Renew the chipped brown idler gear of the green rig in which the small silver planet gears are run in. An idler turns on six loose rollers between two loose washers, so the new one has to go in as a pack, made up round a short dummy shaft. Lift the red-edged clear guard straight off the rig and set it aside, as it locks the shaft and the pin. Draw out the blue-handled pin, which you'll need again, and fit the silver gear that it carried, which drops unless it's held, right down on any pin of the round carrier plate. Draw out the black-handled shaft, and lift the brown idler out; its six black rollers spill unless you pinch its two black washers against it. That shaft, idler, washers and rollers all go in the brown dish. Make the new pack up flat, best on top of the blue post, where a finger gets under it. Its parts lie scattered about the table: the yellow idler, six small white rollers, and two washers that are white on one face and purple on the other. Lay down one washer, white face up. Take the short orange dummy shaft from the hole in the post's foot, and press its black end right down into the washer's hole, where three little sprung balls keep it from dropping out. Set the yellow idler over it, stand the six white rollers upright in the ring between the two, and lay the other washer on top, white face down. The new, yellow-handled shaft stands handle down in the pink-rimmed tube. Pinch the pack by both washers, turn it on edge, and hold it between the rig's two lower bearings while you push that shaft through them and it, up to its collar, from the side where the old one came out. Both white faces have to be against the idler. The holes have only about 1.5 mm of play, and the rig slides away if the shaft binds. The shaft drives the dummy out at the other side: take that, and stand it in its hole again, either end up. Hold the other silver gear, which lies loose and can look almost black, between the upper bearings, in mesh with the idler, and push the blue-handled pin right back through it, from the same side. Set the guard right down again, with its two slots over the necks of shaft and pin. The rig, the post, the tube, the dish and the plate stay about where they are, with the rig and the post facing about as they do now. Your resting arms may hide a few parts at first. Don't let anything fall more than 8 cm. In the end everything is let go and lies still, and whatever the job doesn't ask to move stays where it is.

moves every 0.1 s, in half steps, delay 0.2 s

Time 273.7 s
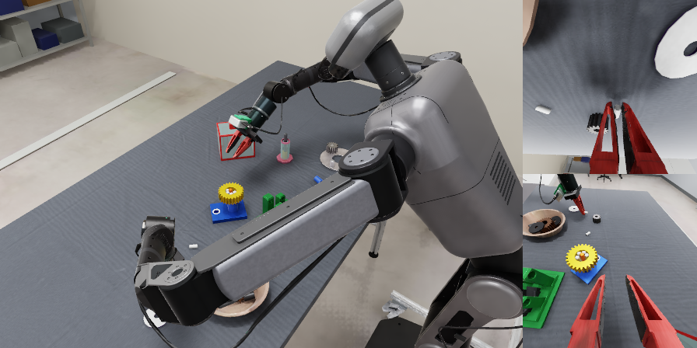C539 R476689511440558445428491569029 L433722417482597519430501429009

L496496496
L498496498
hold
hold
hold
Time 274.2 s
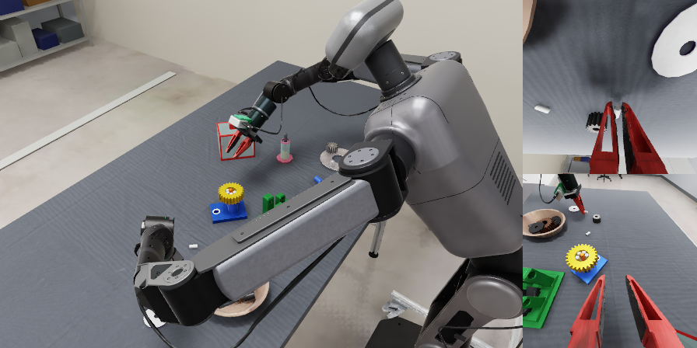C539 R476689511440558445428491569029 L433721416482597519430501428009

hold
L504500504500498498491
L511502511503494494491
L525504526508488485491
L536504538512482477491
L546502555515478468491
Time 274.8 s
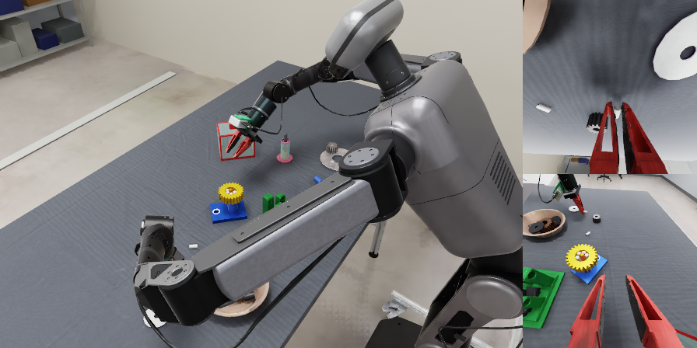C539 R476689511440558445428491569029 L434721417485597519433504426009

L554498569518474464491
L561492578520468458491
L565484584519466454491
L564476588517464450491
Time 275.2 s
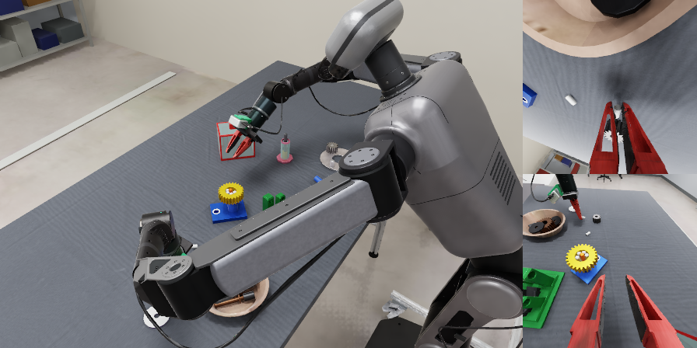C539 R476689511440558445428491569029 L446721428507595530456530415009

L562468594516462446491
L558460596514460444491
L556454597512462444491
L548448593510462445491
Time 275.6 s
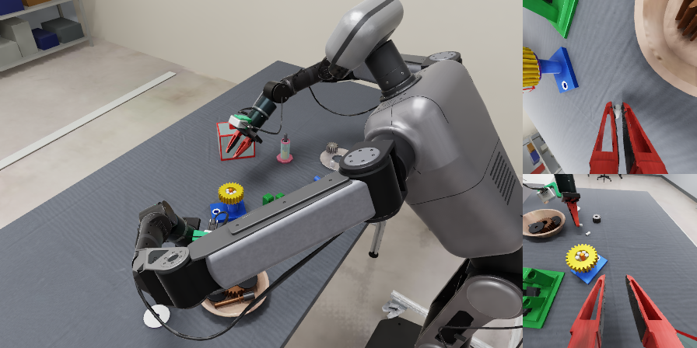C539 R476689511440558445428491569029 L458716442528585544492547412009

L542446590508464445491
L533444585506466447491
L526446578505470449491
L521450570503474455491
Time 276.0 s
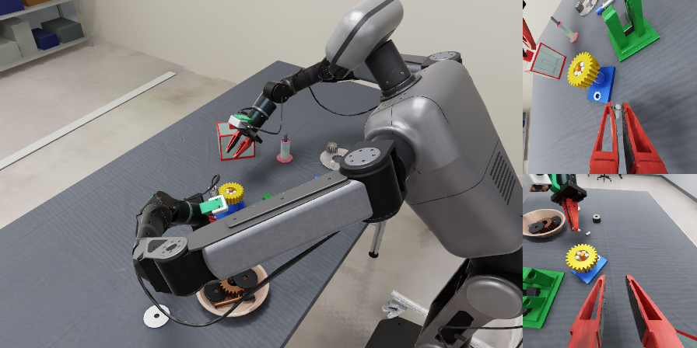C539 R476689511440558445428491569029 L467705459545567559536547419009

L514458561502476462491
L511466549501482468491
L506476536499488476491
L503484524501492486491
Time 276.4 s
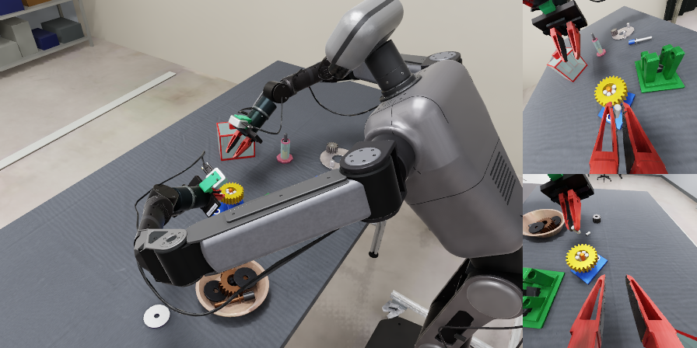C539 R476689511440558445428491569029 L471695472551551569563532430009

L501494514501496494491
L501500506
L502502504
L502502504
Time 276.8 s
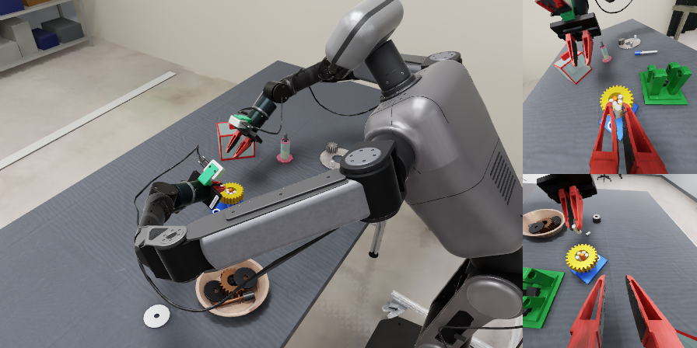C539 R476689511440558445428491569029 L471692475552546572569526433009

L502502504
hold
hold
hold
hold
